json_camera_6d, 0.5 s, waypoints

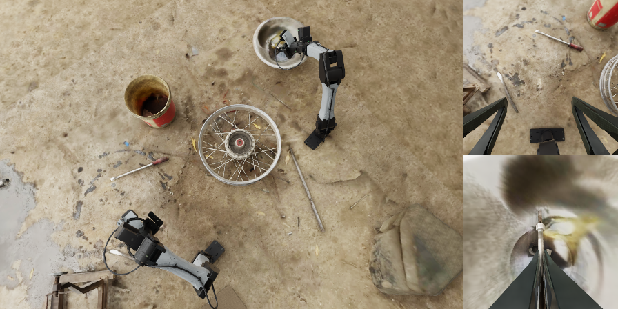R 281 -601 1623, -59 -23 77, 58 -78 21, 7. L -350 278 1119, -35 -12 93, 69 -70 17, 98. Camera 1465, 0 -25 -97
{"right": {"position": [0.281, -0.601, 1.623], "rotation": [-0.555, -0.574, -0.602, 0.583, -0.784, 0.210], "gripper": 0.007}, "left": {"position": [-0.350, 0.278, 1.119], "rotation": [-0.635, -0.701, -0.326, 0.691, -0.703, 0.166], "gripper": 0.098}}

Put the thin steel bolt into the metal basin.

{"right": {"position": [0.280, -0.603, 1.625], "rotation": [-0.539, -0.556, -0.633, 0.573, -0.793, 0.208], "gripper": 0.000}, "left": {"position": [-0.350, 0.278, 1.119], "rotation": [-0.635, -0.701, -0.326, 0.691, -0.703, 0.166], "gripper": 0.098}}
